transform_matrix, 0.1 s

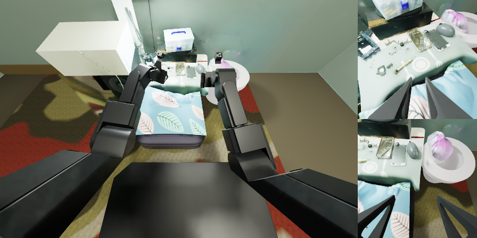R 676 -139 103, 67 0 -74, 0 -100 1, 87. L 754 112 74, 65 -36 -67, -48 -88 0, 29. Base. Camera 218 26 514, 50 1 -87, 0 -100 -1
right matrix: 0.738 0.000 0.675 0.676 0.003 -1.000 -0.004 -0.139 0.675 0.005 -0.738 0.103; gripper: 0.087
left matrix: 0.583 -0.483 0.653 0.754 -0.323 -0.876 -0.359 0.112 0.745 -0.001 -0.667 0.074; gripper: 0.029
base: 0.000 0.000 0.000

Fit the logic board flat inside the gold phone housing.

right matrix: 0.738 0.000 0.675 0.676 0.003 -1.000 -0.003 -0.139 0.675 0.004 -0.738 0.103
left matrix: 0.584 -0.483 0.653 0.753 -0.323 -0.876 -0.359 0.112 0.745 -0.001 -0.667 0.074; gripper: 0.030
base: 0.008 -0.005 0.000
